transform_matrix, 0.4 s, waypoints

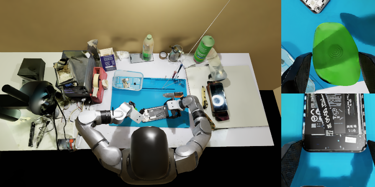R 266 -136 13, -12 65 -75, 99 17 -1, 79. L 259 75 71, 23 -12 -97, -75 61 -25, 55. Camera 18 40 1021, 34 -2 -94, -2 -100 2
right matrix: -0.123 0.986 -0.115 0.266 0.744 0.168 0.647 -0.136 0.657 -0.006 -0.754 0.013; gripper: 0.079
left matrix: -0.620 -0.749 0.234 0.259 -0.783 0.611 -0.115 0.075 -0.057 -0.254 -0.965 0.071; gripper: 0.055

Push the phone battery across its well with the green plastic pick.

right matrix: -0.155 0.985 -0.070 0.265 0.739 0.163 0.654 -0.135 0.656 0.050 -0.753 0.018; gripper: 0.038
left matrix: -0.359 -0.888 0.288 0.250 -0.928 0.308 -0.209 0.104 0.097 -0.342 -0.935 0.074; gripper: 0.014
